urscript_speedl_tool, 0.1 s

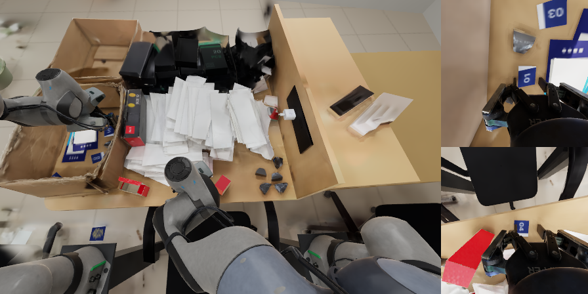R -98 777 126, -1 100 -1, -99 -1 13, 57. L -529 781 429, 0 100 -1, -98 -1 -20, 62. Camera 793, 2 92 40, 100 -3 0

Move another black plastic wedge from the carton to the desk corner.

speedl(in_tool([0.012, -0.003, -0.002, -0.02, 0.04, 0.00]), a=5) # right
rq_move(91) # right
speedl(in_tool([0.000, 0.000, 0.000, 0.00, 0.00, 0.00]), a=5) # left
rq_move(74) # left
